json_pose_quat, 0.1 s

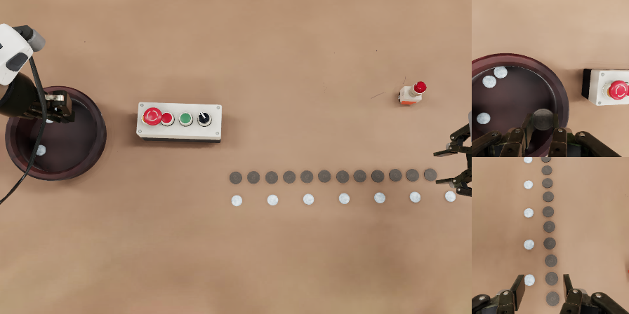R 395 -522 139, -2 36 -93, 100 1 -2, 50. L 480 208 146, 0 -26 -97, 4 -96 26, 26. Camera 267 -113 892, 18 -2 -98, 2 -100 2
{"right": {"position": [0.395, -0.522, 0.139], "rotation": [0.135, -0.692, -0.699, -0.121], "gripper": 0.050}, "left": {"position": [0.480, 0.208, 0.146], "rotation": [0.132, 0.991, 0.020, -0.005], "gripper": 0.026}}

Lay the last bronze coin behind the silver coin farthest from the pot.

{"right": {"position": [0.404, -0.476, 0.168], "rotation": [0.190, -0.673, -0.690, -0.187]}, "left": {"position": [0.468, 0.197, 0.180], "rotation": [0.210, 0.978, 0.015, 0.005], "gripper": 0.000}}
